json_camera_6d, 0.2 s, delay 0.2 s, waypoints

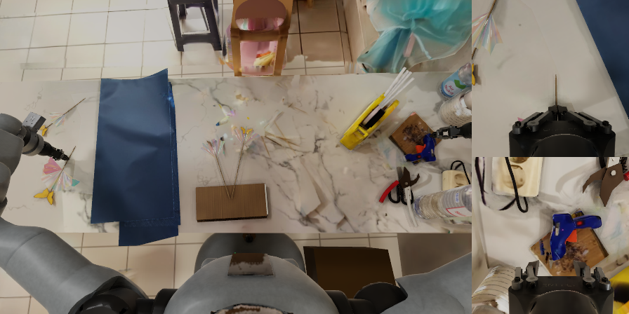R 689 -71 988, 3 5 100, -100 4 3, 59. L -633 5 1106, 5 25 97, 92 36 -14, 3. Camera 1055, -4 -25 -97
{"right": {"position": [0.689, -0.071, 0.988], "rotation": [0.035, 0.998, -0.047, -0.999, 0.036, 0.027], "gripper": 0.059}, "left": {"position": [-0.633, 0.005, 1.106], "rotation": [0.385, -0.898, 0.214, 0.922, 0.363, -0.138], "gripper": 0.003}}

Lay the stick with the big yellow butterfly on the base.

{"right": {"position": [0.689, -0.071, 0.988], "rotation": [0.036, 0.998, -0.046, -0.999, 0.038, 0.027], "gripper": 0.060}, "left": {"position": [-0.634, -0.009, 1.051], "rotation": [0.377, -0.900, 0.219, 0.925, 0.356, -0.130], "gripper": 0.001}}
